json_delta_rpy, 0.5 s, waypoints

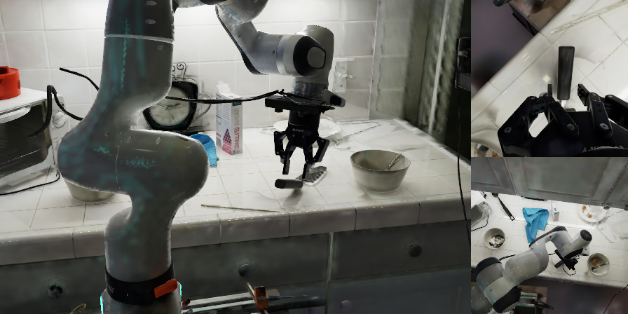R 307 -402 49, -23 21 -95, 73 69 -2, 50. Camera -853 45 572, 90 -23 -36, -25 -97 -1

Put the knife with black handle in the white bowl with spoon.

{"arm": {"position": {"x": 2.4, "y": -0.3, "z": -28.1}, "rotation": {"roll": 0.0, "pitch": -1.9, "yaw": -0.5}}}
